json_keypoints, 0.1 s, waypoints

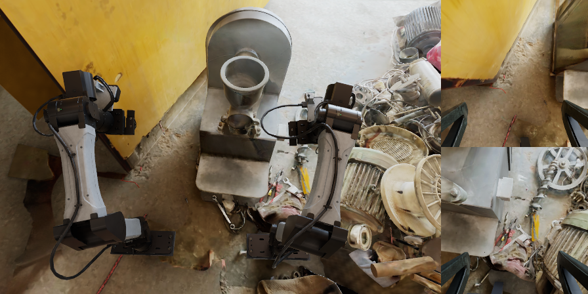R 277 -285 398, 44 2 -90, 7 -100 2, 89. L 277 278 434, 50 1 -87, 1 -100 0, 98. Camera -154 -42 1070, 49 2 -87, 3 -100 0
{"right": {"points": [224.3, -287.4, 506.4, 272.7, -230.9, 397.6, 280.5, -339.6, 399.2]}, "left": {"points": [217.7, 276.9, 537.9, 277.7, 218.7, 433.5, 276.5, 336.9, 433.8]}}

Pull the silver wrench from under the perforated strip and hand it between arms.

{"right": {"points": [216.6, -297.5, 474.6, 262.2, -241.3, 365.9, 279.0, -342.8, 369.2]}}
